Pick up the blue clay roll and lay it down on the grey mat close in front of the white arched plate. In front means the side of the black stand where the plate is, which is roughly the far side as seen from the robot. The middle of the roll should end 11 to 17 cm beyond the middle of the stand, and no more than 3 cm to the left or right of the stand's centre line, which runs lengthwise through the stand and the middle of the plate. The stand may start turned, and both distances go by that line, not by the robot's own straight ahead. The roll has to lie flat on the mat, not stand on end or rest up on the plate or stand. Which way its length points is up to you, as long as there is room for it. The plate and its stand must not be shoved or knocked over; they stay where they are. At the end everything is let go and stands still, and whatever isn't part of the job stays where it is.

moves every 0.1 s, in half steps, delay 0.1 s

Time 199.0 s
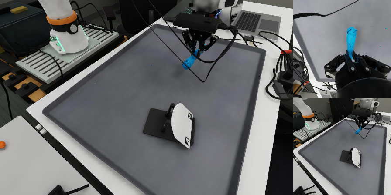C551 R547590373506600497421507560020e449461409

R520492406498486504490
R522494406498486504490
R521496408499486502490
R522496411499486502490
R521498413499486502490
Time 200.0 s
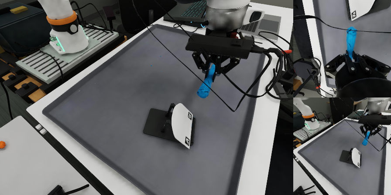C551 R550588335512599493415514551020e452470396

R518508414502486501490
R518512415502486501490
R517516417503484499490
R517518417503484499490
R513524416503486499490
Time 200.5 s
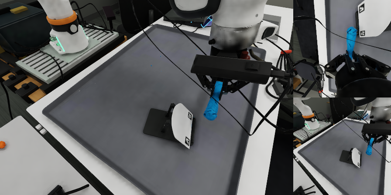C551 R550590317514599491413516546020e453477388

R512526417504486502490
R512528424504486502490
R515522445504488502490
R516528461505490503490
R516530475505492503490
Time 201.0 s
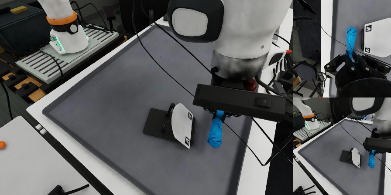C551 R548595302515599491411517542020e454487380

R516532481505494503490
R514530484504494502490
R512524488504494502490
R512518493504494502490
R511514494504494502490
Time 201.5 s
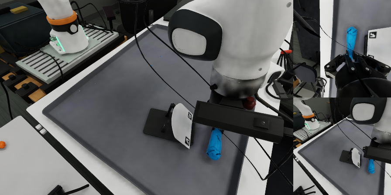C551 R548600297515599491411517542020e455493377

R512512497505494503490
R511512496505492503490
R511514496505492503490
R511510501504494502490
R513506506504494502490
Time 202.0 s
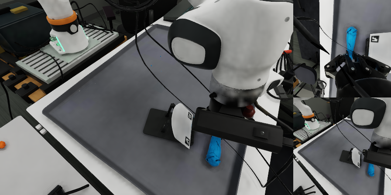C551 R547603294515599492411517542020e455496376

R513502510504494502490
R513502510504494502490
R513502510504494502490
R513502510504494502490
R510502511504494502490
R508504511
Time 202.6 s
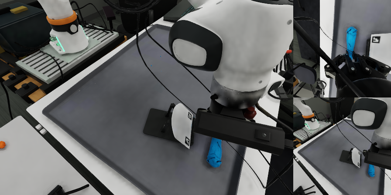C551 R548603294515599493410516541020e455497375

R506504507
R504504506
R502502505
R502502505
R502502505
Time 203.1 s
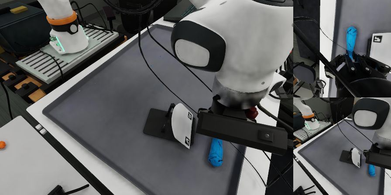C551 R549603295515599494410516540020e455498375

hold
hold
hold
hold
hold
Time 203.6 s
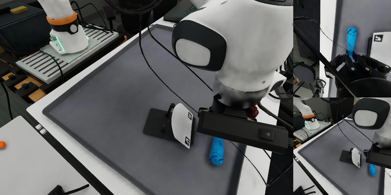C551 R549603295515599494410516540020e456499375

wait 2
R496502498500502500537
R496504498500502500537
R496500498499502502537
R495494496499500502527
R494446493499500502529
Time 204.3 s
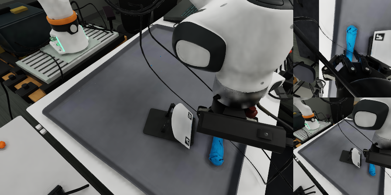C551 R550604297515599495409516540050e456498376

R494404490499502502519
R491358491499502502528
R488328492499502502518
R485366495499502502517
R481416498499502502508
